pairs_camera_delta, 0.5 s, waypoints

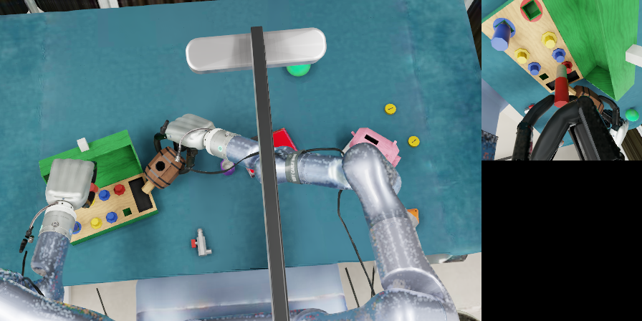R -154 2 1344, -48 71 52, -72 -66 24, 62, tips -13 86 129, -24 137 147, -25 78 85, -39 80 71, -56 81 63. L -313 57 1264, 47 18 86, 7 -98 17, 17, tips 29 95 117, 53 114 139, 40 78 77, 54 79 64, 69 81 54. Camera 1331, 0 -35 -94

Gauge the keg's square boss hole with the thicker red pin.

R: grip=-46 thumb thumb_x=+0 thumb_y=-1 thumb_z=+1 index index_x=+0 index_y=-1 index_z=+0 middle middle_x=+0 middle_y=+0 middle_z=+0 | L: position x=-55 y=+20 z=+13 rotation rx=-6.6 ry=+1.7 rz=+5.4 grip=-17 thumb thumb_x=+0 thumb_y=+0 thumb_z=+0 index index_x=+0 index_y=+0 index_z=+0 middle middle_x=+0 middle_y=+0 middle_z=+0
